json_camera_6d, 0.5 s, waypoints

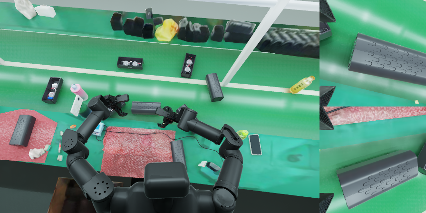R 5 72 1265, -45 5 89, 32 -92 22, 108. L -249 7 1288, 37 19 91, 20 94 -28, 108. Camera 1280, 0 -40 -92
{"right": {"position": [0.005, 0.072, 1.265], "rotation": [-0.833, -0.384, -0.399, 0.322, -0.922, 0.215], "gripper": 0.108}, "left": {"position": [-0.249, 0.007, 1.288], "rotation": [0.908, -0.281, -0.312, 0.196, 0.941, -0.277], "gripper": 0.108}}

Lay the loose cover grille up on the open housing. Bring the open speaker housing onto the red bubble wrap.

{"right": {"position": [0.078, 0.221, 1.207], "rotation": [-0.514, -0.784, -0.348, 0.800, -0.584, 0.135], "gripper": 0.108}, "left": {"position": [-0.396, 0.002, 1.270], "rotation": [0.729, -0.672, -0.133, 0.635, 0.736, -0.234], "gripper": 0.108}}
